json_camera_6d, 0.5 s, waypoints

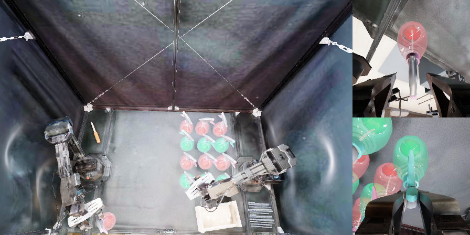R 82 326 1028, -29 10 95, -80 52 -30, 10. L -373 489 936, 20 70 69, 82 -50 27, 51. Camera 1245, 3 -44 -90
{"right": {"position": [0.082, 0.326, 1.028], "rotation": [0.524, 0.849, 0.069, -0.800, 0.519, -0.300], "gripper": 0.010}, "left": {"position": [-0.373, 0.489, 0.936], "rotation": [-0.534, -0.509, 0.675, 0.822, -0.500, 0.273], "gripper": 0.051}}

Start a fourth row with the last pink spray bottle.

{"right": {"position": [0.082, 0.326, 1.028], "rotation": [0.524, 0.849, 0.070, -0.800, 0.519, -0.302], "gripper": 0.042}, "left": {"position": [-0.369, 0.495, 0.943], "rotation": [-0.535, -0.505, 0.677, 0.820, -0.503, 0.274], "gripper": 0.000}}
